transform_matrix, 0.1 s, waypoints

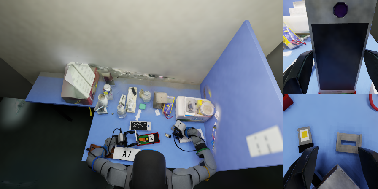R 303 -188 38, 32 50 -80, 85 -53 0, 53. L 214 78 103, 21 -97 11, -98 -22 -1, 64. Camera 6 42 1026, 50 2 -87, 8 -100 2
right matrix: 0.430 0.846 0.317 0.303 0.679 -0.534 0.504 -0.188 0.595 -0.002 -0.804 0.038; gripper: 0.053
left matrix: -0.034 -0.976 0.213 0.214 0.104 -0.215 -0.971 0.078 0.994 -0.011 0.109 0.103; gripper: 0.064

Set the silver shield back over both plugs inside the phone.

right matrix: 0.433 0.834 0.342 0.309 0.662 -0.552 0.506 -0.194 0.611 0.007 -0.792 0.045; gripper: 0.054
left matrix: -0.032 -0.974 0.223 0.215 0.098 -0.225 -0.969 0.079 0.995 -0.009 0.102 0.103; gripper: 0.052
